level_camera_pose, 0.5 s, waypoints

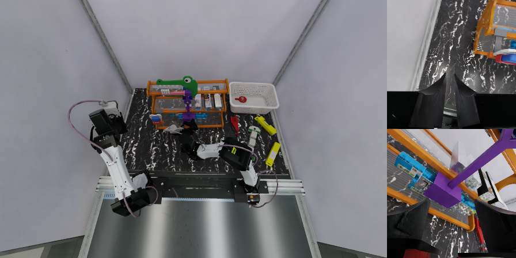R -44 802 494, -11 3 99, 72 -69 10, 84. L -374 678 409, -16 57 81, 98 -1 20, 15. Camera 975, -1 87 49, 100 1 0
R489700373489503599572431510084 L407669352484557581598499520015

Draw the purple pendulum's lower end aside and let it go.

R487707374475497597536407506084 L407669352484557581598499520014
